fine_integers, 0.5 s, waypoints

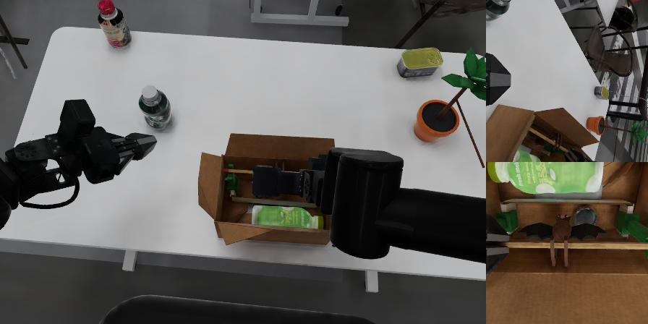R 448 -94 139, 42 8 -90, 90 7 43, 6. L 438 228 212, 56 -67 -50, -77 -64 0, 0. Camera 140 4 896, 39 6 -92, 15 -99 0
44823,-9418,13911,19093,20883,5060,632,43807,22833,21208,21768,-10215,12618,0

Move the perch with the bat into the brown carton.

44785,-9464,12572,19111,20892,5029,0,43792,22838,21209,21771,-10221,12605,0
